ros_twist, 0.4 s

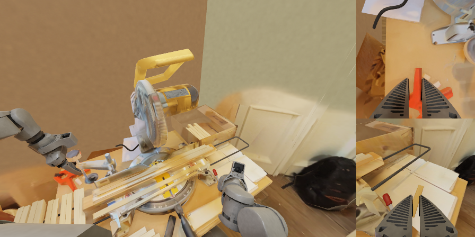R 292 -200 35, 69 -28 -67, -38 -93 0, 16. L 314 531 33, 13 -26 -96, -89 -46 1, 31. Base. Camera -123 32 636, 83 3 -55, 3 -100 0

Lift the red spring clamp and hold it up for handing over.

right_twist: {linear: {x: 0.014, y: -0.006, z: 0.047}, angular: {x: 0.02, y: -0.01, z: 0.20}}
right_gripper: {position: 0.000}
left_twist: {linear: {x: 0.007, y: -0.010, z: 0.087}, angular: {x: -0.03, y: -0.06, z: 0.04}}
left_gripper: {position: 0.000}
cmd_vel: {linear: {x: 0.000, y: 0.000}, angular: {z: 0.000}}
